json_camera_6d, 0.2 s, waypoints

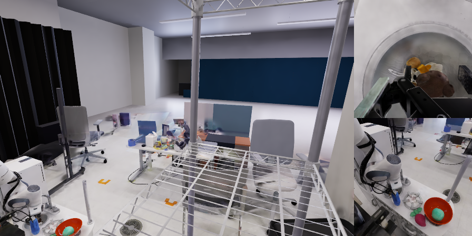R -1088 787 1423, -29 87 40, 9 -39 92, 66. Camera 1120, 0 -97 -25
{"arm": {"position": [-1.088, 0.787, 1.423], "rotation": [-0.954, -0.298, -0.032, 0.091, -0.390, 0.916], "gripper": 0.066}}

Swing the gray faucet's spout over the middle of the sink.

{"arm": {"position": [-1.088, 0.729, 1.408], "rotation": [-0.952, -0.261, -0.161, -0.036, -0.424, 0.905], "gripper": 0.066}}
